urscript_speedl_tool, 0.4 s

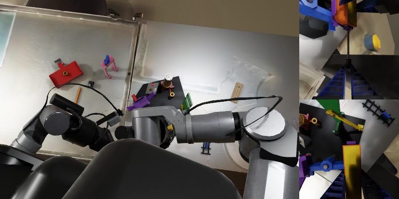R 41 834 85, 23 96 14, 52 0 -86, 30. L -88 828 16, 73 62 -29, 37 -71 -60, 12. Camera 973, 0 97 25, 100 0 0

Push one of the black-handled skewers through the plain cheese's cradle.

speedl(in_tool([0.000, 0.000, 0.000, 0.00, 0.00, 0.00]), a=5) # right
rq_move(254) # right
speedl(in_tool([0.075, 0.002, 0.041, 0.00, 0.00, 0.00]), a=5) # left
rq_move(255) # left
